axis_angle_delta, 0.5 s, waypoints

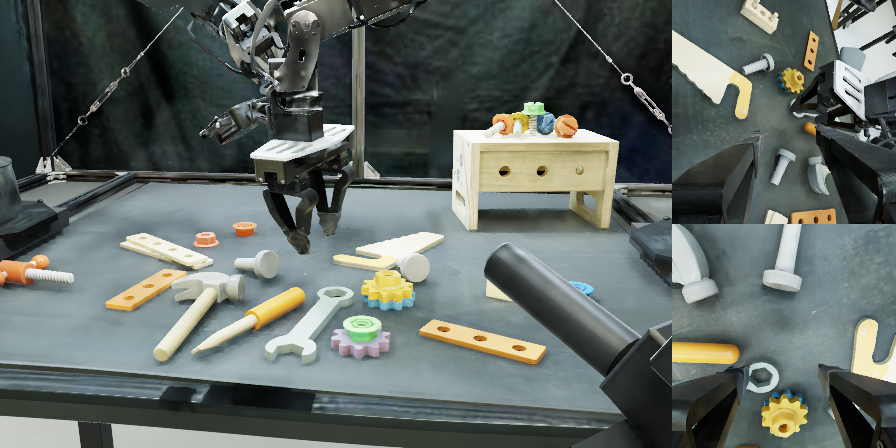R -83 -5 63, 8 -1 -100, 94 -35 8, 52. L 82 49 195, -52 -67 -53, -78 11 62, 34. Camera -755 -118 270, 95 13 -27, 13 -99 0

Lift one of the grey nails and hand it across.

right position: 2.7 6.1 -0.1; rotation: 0.07 0.33 -0.94 13.0; gripper: 5.2
left position: -0.2 -0.1 -0.1; rotation: 0.16 0.38 -0.91 0.3; gripper: 3.4
